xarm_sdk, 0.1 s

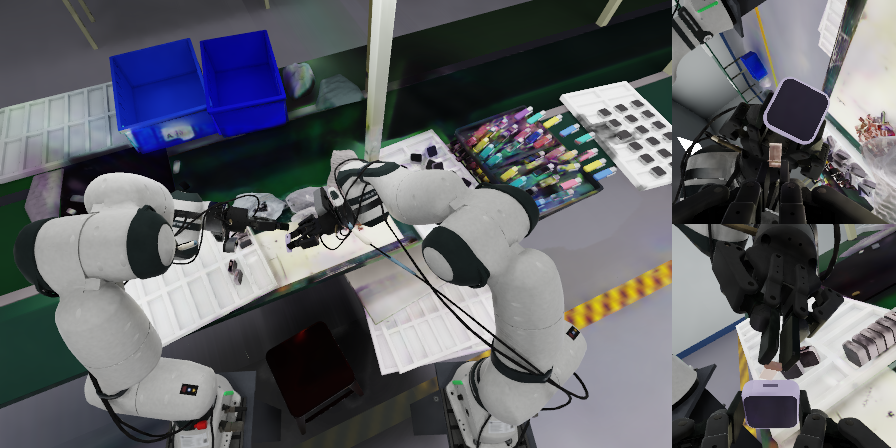R 428 142 170, -25 90 -36, 90 8 -43, 47. L 456 156 214, -6 -96 -26, 62 16 -76, 13. Camera -104 3 1147, 52 0 -86, -4 -100 -2
right.set_servo_cartesian([428.5, 142.2, 169.6, -130.1, -56.1, 50.2])
right.set_gripper_position(451)
left.set_servo_cartesian([456.1, 155.5, 213.6, -108.7, 36.3, 164.9])
left.set_gripper_position(122)

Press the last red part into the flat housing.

right.set_servo_cartesian([428.6, 142.2, 169.5, -130.1, -56.1, 50.2])
right.set_gripper_position(75)
left.set_servo_cartesian([455.1, 156.5, 208.3, -107.6, 36.3, 165.4])
left.set_gripper_position(0)
